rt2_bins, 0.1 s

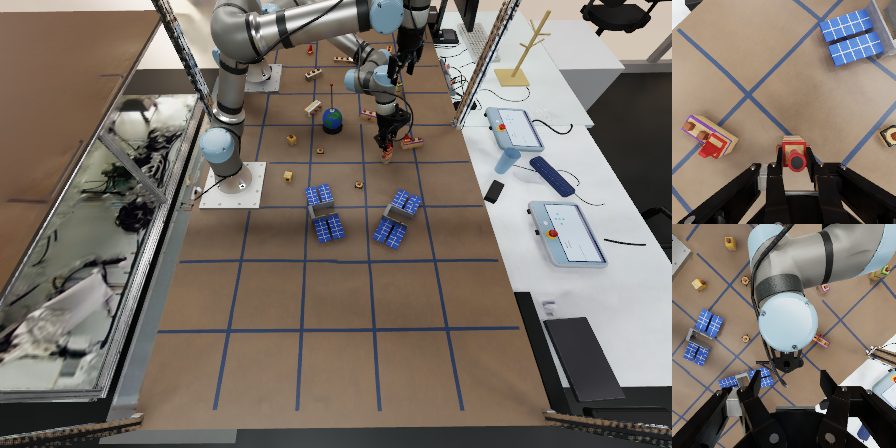R 652 -239 397, 0 0 -100, 72 69 0, 78. L 652 -241 86, 17 -17 -97, -72 -69 0, 31. Camera 434 -1131 991, -1 49 -87, 100 -1 -1

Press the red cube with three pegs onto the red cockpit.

0 128 128 128 128 128 128 29 128 128 128 128 128 128 255
